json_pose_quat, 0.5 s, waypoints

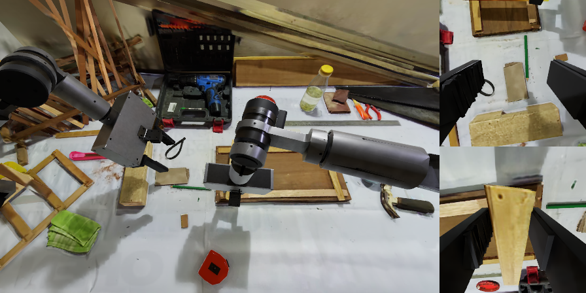R 413 -16 77, 16 0 -99, 9 100 2, 38. L 478 170 156, -4 -45 -89, -100 9 0, 72. Camera 243 21 611, 50 1 -87, 1 -100 0
{"right": {"position": [0.413, -0.016, 0.077], "rotation": [0.078, 0.047, 0.996, 0.006], "gripper": 0.038}, "left": {"position": [0.478, 0.170, 0.156], "rotation": [0.170, 0.657, -0.718, 0.154], "gripper": 0.072}}

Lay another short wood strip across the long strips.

{"right": {"position": [0.419, -0.005, 0.074], "rotation": [0.078, -0.011, 0.997, 0.002], "gripper": 0.000}}
